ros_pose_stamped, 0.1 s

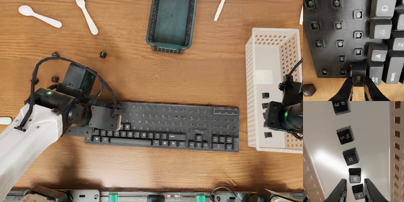R 225 -318 46, 7 -2 -100, -19 -98 1, 20. L 227 192 42, 7 3 -100, -100 7 -7, 13. Camera 133 3 719, 21 2 -98, 1 -100 -2
right_pose: {position: {x: 0.2246, y: -0.3181, z: 0.0457}, orientation: {x: 0.995, y: -0.093, z: 0.035, w: 0.008}}
right_gripper: {position: 0.0195}
left_pose: {position: {x: 0.2266, y: 0.1923, z: 0.0421}, orientation: {x: -0.681, y: 0.731, z: -0.013, w: 0.035}}
left_gripper: {position: 0.0134}

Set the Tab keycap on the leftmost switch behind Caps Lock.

right_pose: {position: {x: 0.2245, y: -0.3181, z: 0.0457}, orientation: {x: 0.995, y: -0.093, z: 0.035, w: 0.008}}
right_gripper: {position: 0.0191}
left_pose: {position: {x: 0.2265, y: 0.1923, z: 0.0418}, orientation: {x: -0.681, y: 0.731, z: -0.013, w: 0.035}}
left_gripper: {position: 0.0256}
